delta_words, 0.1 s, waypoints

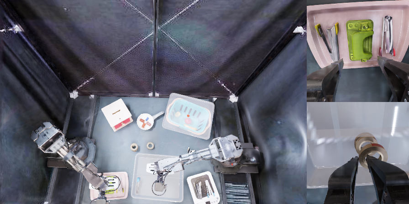R 48 1172 126, -3 100 -1, -100 -3 8, 12. L -248 1181 55, 0 100 1, -100 0 -5, 61. Camera 1250, 1 90 44, 100 -1 0

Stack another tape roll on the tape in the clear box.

R right 3 down 20 tipright 2 close 12 L right 0 tipaway 0 open 1
